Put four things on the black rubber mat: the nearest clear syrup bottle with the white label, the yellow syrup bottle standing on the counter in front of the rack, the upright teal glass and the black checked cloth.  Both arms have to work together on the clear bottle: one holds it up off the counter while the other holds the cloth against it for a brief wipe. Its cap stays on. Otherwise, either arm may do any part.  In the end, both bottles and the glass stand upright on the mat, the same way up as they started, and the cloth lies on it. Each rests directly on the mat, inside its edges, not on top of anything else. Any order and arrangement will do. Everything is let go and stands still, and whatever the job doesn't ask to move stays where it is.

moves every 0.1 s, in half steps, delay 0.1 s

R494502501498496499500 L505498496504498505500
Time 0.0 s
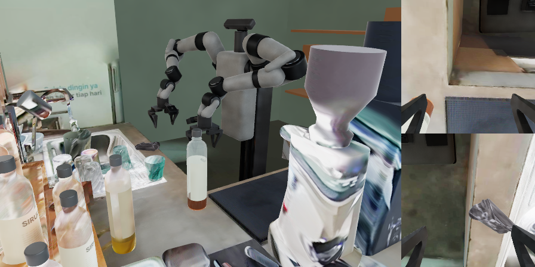C520 R452615603501600500417501444089e464528679 L501615531500600502584499555089e578528513

R495504504498492496500 L509500494506494509500
R483508508497488493500 L520496482511486520500
R474512514497484491500 L530496477518482524500e567444533
R467516516495478489500e512476508 L542492463522476532500e579424551
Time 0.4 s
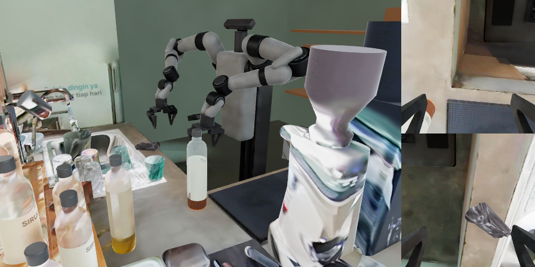C520 R450616602505600496423501436089e465527680 L502613530486598511580505559089e585523517

R465518520496474488500e509480504 L544484453523472537500
R460514516493472488500 L543478447521470541500
R459510511492470487500 L549486453525470539500
R465520520495472487500 L550492454528470536500
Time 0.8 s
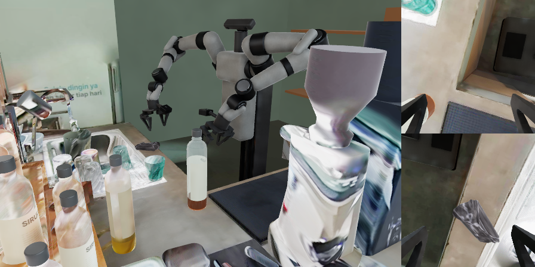C520 R442618604514599492438503422089e466526681 L508608522455586522566516574089e597511527

R467524521496474485500 L543490447527470538500
R467520516493472486500 L532490435526470537500
R467520514493470486500 L526492430527472538500
R471522514493470486500 L518492420527474538500
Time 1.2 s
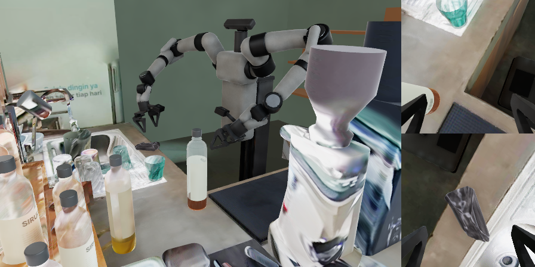C520 R433621607525597491455503411089e464530679 L513603509428564525546517587089e599510529

R469522513493470486500 L515494418527474538500
R469522513496470485500 L507496425529476539500
R470522511496470485500 L505494426529478539500
R478522507495474487500 L503496432527480535500
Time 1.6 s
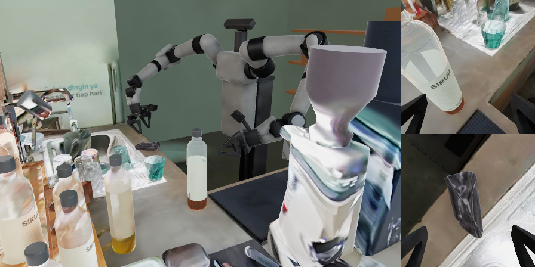C520 R425624610535593493474502403089e459538674 L515598491408536518523510597089e596516524

R481522506493478488500 L503496442523484530500
R489516505497482491500 L503502463517490521500
R494510501497488493500 L502504475510494514500
R502506497498494496500 L502506494505498506500
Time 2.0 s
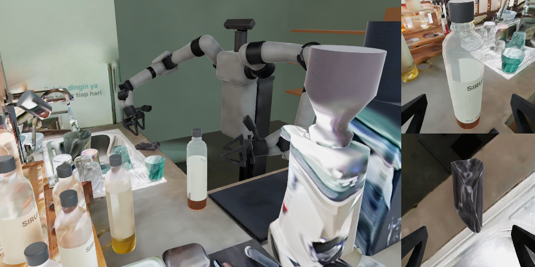C520 R421627611541591494486500401089e457545669 L515596481402518512513502599089e594523520

R504504498 L502508501
R505504503 L502508504
R503502502 L502508504
R504502501 L502508504
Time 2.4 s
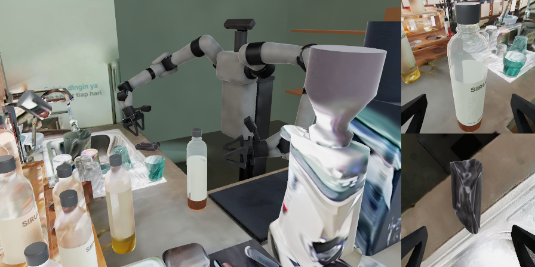C520 R421627611541591494486500401089e456546668 L515597481402517512513501599089e593525519

R503502502 L502506504
R503502502
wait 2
R504510501 L487506501
R507522500 L474510502
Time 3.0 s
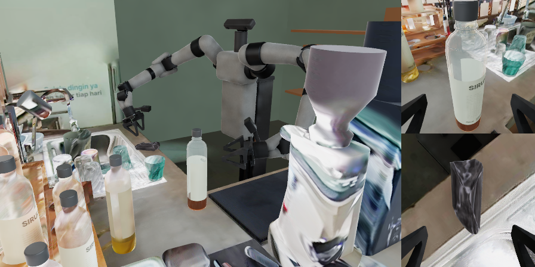C520 R421627611541591494486500401089e456547668 L515597481402517513513501599089e593526519

R513544499500498500500 L444516503
R517558497 L427522504
R524566497 L417520509
R525564495 L415512507
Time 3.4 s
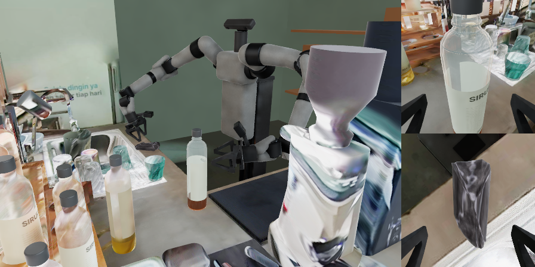C520 R425637612542591496488501401089e457551667 L503602483402516513513500599089e590531516

R523554494 L426508505
R521548495 L439506504
R513534495 L460504502
R509524494 L474500499
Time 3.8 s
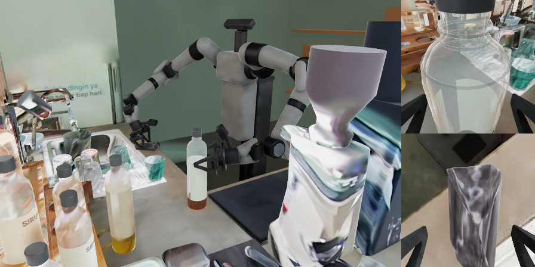C520 R429646611542591496488501401089e457555667 L492604484402516513513499599089e586535514

R502510497500500500460 L486498495498498499460
R498504499500500500460 L493496495498498499460
R498502499500500500460 L496496495497498498460
R497500498499502502460 L498498496498500499460
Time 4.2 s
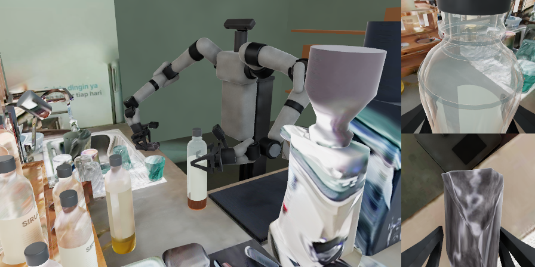C520 R430648611542590496488501401045e457557666 L490604484402516513513500599065e585536514

R497500498499500502460 L499498494498500499460
R498500499499500502460 L498498496498500499460
R498500499499500502460 L498498496
R498490499 L499488497
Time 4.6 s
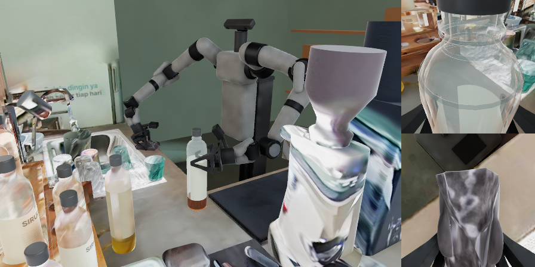C520 R430648611542591496488501401045e457556666 L490604484402516513513500599065e586536514

R498480499 L499478497
R498460499 L498456499
R497444498 L498438499
R497436498 L498424496
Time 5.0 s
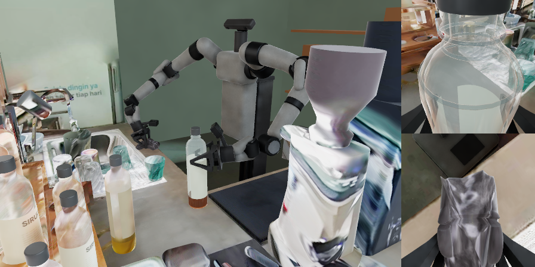C520 R430642610542590494488499401045e457553668 L490601486403519514514498599065e587532515

R496436499 L496418492497498505490
R499450502 L498436496
R498464503 L498452496
R501482503 L498470496
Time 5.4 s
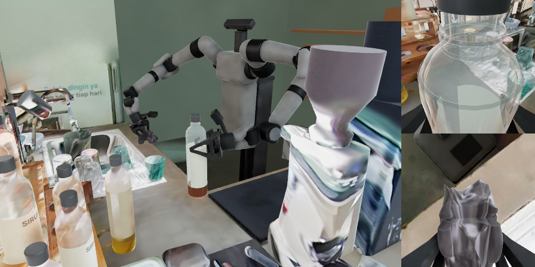C520 R429633610541591494487499401045e458547671 L490591485403519513513500599065e589526517

R502492501 L497478501
R503496499 L496484502
R503496499 L496484502
R503498499 L497484501
L497484501
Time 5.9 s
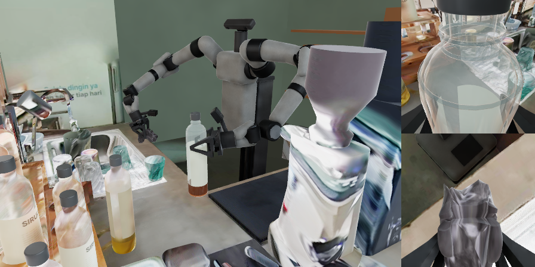C520 R429632610542591494488499401045e458546671 L490590484403519513513500599065e590525517

L497486501
L497490501
L499494502
L500496500
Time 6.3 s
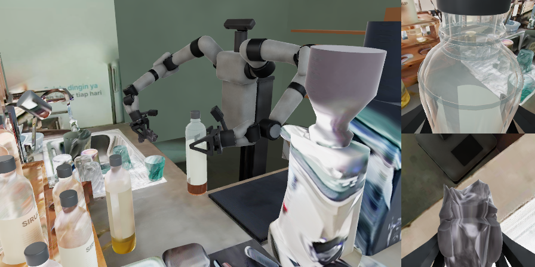C520 R429632610542591494488499401045e458546671 L489589485402518513513500599065e590525517

hold
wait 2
R508496488498504496490
R516494477495508494490 L503498499
R534488453489516488490 L507496497
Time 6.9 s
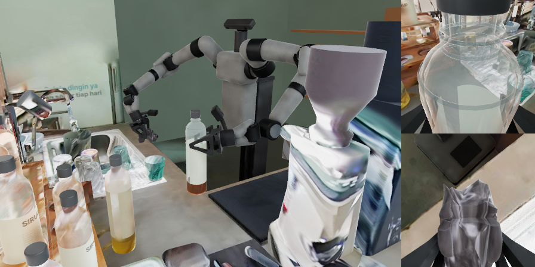C520 R431631608544590492485499401045e458546671 L490588485402517513513500599065e590524518

R545482434484522484490 L509496497500496500490
R558476411477530480490 L511496495
R564472403476534479490 L512496496500496500490
R569472402475536476490 L513494492500494500490
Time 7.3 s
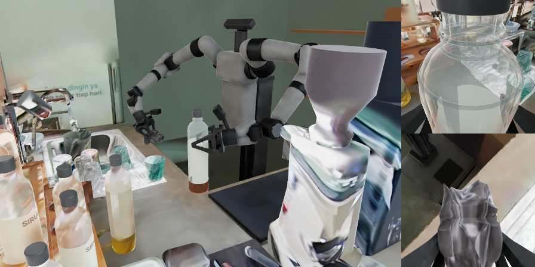C520 R442627592552581472465490407045e459546672 L492587484402517512512500599065e591523518

R568474401475536476490 L514496493500494500490
R568474401475536476490 L513494492499494502490
R572476401475534476490 L514494490499492502490
R573476400475534476490 L514496490500492500490
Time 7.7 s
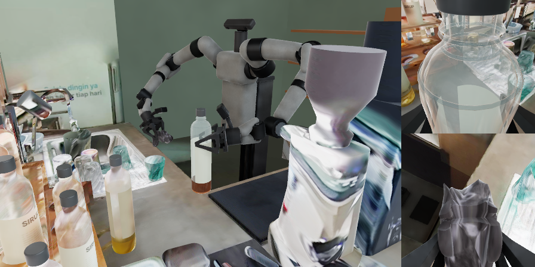C520 R455621573553565446441483421045e459548673 L494586483402517509509500600065e592522519

R573474397475534476490 L513496492501494498490
R574474395477532477490 L514494490500494500490
R573474397477532477490 L514494490500494500490
R574472395477530477490 L514498493500494500490
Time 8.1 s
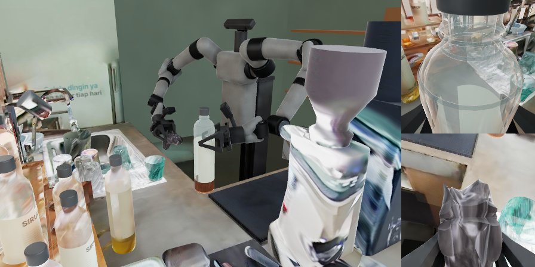C520 R469616553547547425422483440045e460556669 L497585482402517506506500600065e593520520

R575474396479530478490 L513496495500494500490
R575472396479530478490 L513494492500494500490
R578468396477528477490 L514494490500494500490
R575470396477528477490 L511496491498494499490
